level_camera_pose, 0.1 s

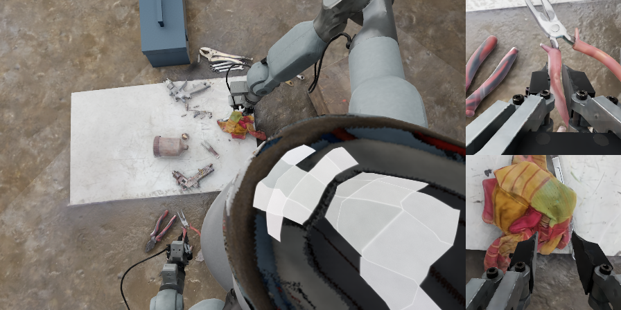R 42 1120 371, -17 98 -5, -10 3 99, 31. L -190 1112 -132, 2 78 62, 100 0 -3, 12. Camera 1219, 0 99 16, 100 0 0
R511780343483598495490503599031 L452778217502578562600500497012

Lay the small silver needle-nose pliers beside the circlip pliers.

R517783349482598495479501598031 L452780208502579562600500497000
